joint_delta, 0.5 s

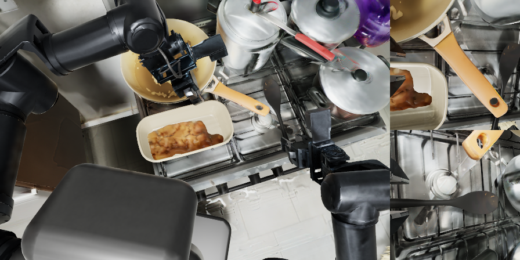R joints 11 -39 -17 -138 -42 89 10, 370 -319 94, 51 22 -83, 38 -92 -1, 37. L joints -76 19 -70 -85 90 85 4, 429 -25 158, -2 -37 -93, -88 -43 19, 24. Camera 118 -78 856, 29 5 -96, 19 -98 0

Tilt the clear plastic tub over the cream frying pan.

R497476495520414490429499 L457505435503520463479501
